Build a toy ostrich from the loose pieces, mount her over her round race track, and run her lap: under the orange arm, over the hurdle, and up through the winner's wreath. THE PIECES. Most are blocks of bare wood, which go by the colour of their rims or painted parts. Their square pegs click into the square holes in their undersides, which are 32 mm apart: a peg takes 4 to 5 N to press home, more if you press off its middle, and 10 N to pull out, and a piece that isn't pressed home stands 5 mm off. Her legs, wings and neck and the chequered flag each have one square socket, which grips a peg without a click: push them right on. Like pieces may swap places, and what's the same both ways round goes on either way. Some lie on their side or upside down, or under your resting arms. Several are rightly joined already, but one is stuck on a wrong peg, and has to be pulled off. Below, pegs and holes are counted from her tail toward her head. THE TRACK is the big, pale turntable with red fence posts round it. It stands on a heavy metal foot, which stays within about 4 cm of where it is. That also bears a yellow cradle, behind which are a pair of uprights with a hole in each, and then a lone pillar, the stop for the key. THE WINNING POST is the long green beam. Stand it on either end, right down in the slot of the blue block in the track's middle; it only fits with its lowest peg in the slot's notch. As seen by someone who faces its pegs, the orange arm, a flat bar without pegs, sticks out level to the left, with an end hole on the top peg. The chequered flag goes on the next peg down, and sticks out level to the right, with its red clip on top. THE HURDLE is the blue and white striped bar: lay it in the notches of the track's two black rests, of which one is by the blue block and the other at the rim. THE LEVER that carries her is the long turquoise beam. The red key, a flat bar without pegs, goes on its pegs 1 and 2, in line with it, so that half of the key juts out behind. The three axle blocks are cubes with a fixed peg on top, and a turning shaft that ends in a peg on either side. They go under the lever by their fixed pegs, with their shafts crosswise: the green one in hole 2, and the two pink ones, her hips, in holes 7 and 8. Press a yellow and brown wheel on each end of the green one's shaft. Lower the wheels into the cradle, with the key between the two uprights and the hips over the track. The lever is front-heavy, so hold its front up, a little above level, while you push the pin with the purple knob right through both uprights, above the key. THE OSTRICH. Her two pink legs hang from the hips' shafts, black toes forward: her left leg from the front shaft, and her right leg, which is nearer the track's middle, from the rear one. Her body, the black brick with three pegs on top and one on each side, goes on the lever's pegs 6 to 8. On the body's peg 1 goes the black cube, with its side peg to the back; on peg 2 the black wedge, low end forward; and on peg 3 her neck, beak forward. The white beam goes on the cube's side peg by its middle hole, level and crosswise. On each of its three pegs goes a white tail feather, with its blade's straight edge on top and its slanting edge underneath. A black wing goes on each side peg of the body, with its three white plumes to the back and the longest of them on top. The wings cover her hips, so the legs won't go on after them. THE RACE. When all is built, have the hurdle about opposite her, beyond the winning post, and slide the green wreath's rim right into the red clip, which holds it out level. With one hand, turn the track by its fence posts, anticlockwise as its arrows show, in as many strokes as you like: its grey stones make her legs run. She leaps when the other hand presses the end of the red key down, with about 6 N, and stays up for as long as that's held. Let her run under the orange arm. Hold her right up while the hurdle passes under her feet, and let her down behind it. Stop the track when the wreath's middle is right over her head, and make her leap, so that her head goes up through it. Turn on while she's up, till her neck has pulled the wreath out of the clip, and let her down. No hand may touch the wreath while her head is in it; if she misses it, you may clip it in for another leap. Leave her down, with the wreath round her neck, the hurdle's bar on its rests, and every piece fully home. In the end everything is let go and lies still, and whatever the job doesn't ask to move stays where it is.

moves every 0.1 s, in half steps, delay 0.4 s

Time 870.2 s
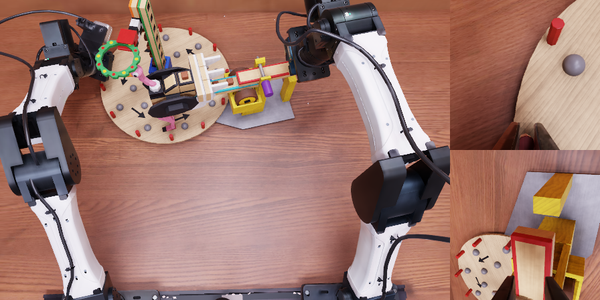C571 R539672363482593531522534409017 L432712392526574562593498463010

L482512487496494506500
L483518477493492505500
L476518460493490505500
L469518446493490505500
L467518435491488504500
L469518435491488504500
L473516446491490504500
L477516449490490502500
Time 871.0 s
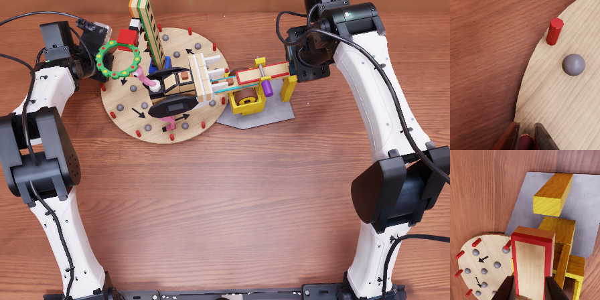C571 R539672363482593531522534409017 L431712390524573563593500464010

L478516453493490503500
L480516452493490503500
L480516454492490501500
L482514458492492501500
L485508465494492500500
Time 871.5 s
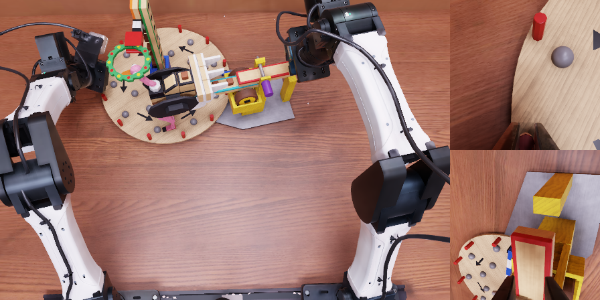C571 R539672363482593531522534409017 L429712384523574564594500466010

L489502470496492501500
L488502475496494501500
L489502476494494502500
L487502477494494502500
L488502479496494501500
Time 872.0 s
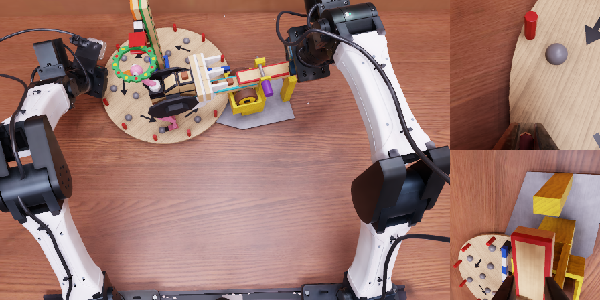C571 R539672363482593531522534409017 L429712381522574564594501467010

L488502479496494501500
L487502477494494502500
L487502477494494502500
L488502479494494502500
L488502479494494502500
L488502479496494501500
L488502479496494501500
L490502478494494502500
L487502477494494502500
L487502471494492502500
L488502464494492502500
L490502461494492502500
L490502463496492501500
L491502469496494501500
L490502474496494501500
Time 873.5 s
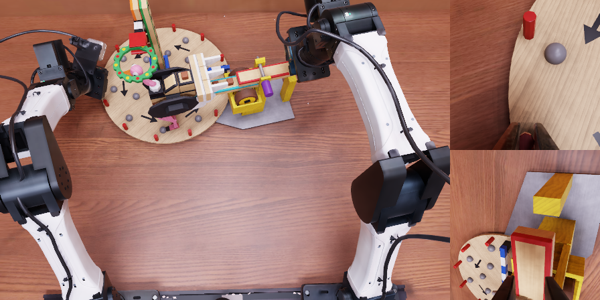C571 R539672363482593531522534409017 L429712380521574564595501468010

L489502483496494501500
L489502489496496501500
L490500495
L489500498
L489500498
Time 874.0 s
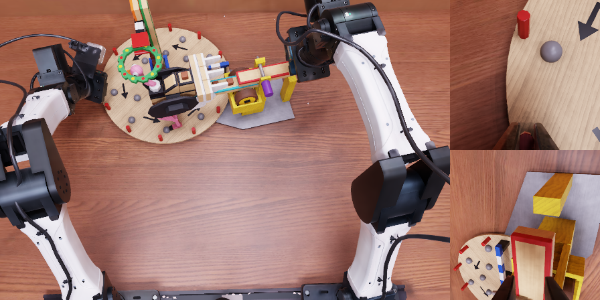C571 R539672363482593531522534409017 L429712378521574564595501468010

L489500500
L489500500
L487500500
L489500500
L489500500
L489500500
L489500500
L489500500
L489500500
L489500500
L489500500
L492500501
L492500501
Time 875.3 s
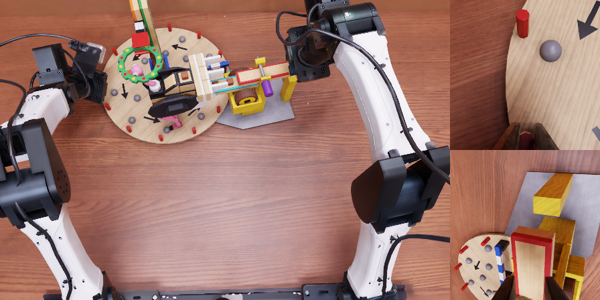C571 R539672363482593531522534409017 L429712378521575563595500468010

L492500501
L492500501
L492500501
L492500501
L492500501
R494518496 L492500501
R489536493 L492500501
R494540489 L492500501
R503528490 L492500501
R511524494497502497500 L492500501
R514534492492502497500 L494500500
R517556487488502496500 L494500500
R518576485485500495500 L494500500
